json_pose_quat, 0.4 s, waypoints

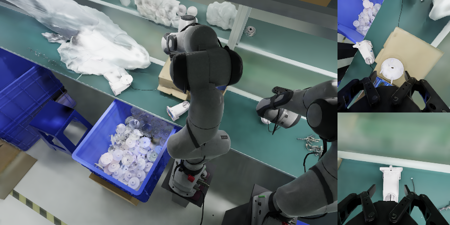R 522 -75 488, 39 6 -92, 14 -99 0, 88. L 473 492 603, -3 -1 -100, 83 56 -3, 88. Camera -329 188 1528, 46 23 -86, 45 -89 0
{"right": {"position": [0.522, -0.075, 0.488], "rotation": [0.015, -0.978, -0.066, -0.199], "gripper": 0.088}, "left": {"position": [0.473, 0.492, 0.603], "rotation": [0.008, -0.467, -0.884, 0.012], "gripper": 0.088}}

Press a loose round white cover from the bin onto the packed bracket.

{"right": {"rotation": [0.014, -0.978, -0.066, -0.199]}, "left": {"position": [0.475, 0.493, 0.588], "rotation": [0.000, -0.469, -0.883, -0.001]}}
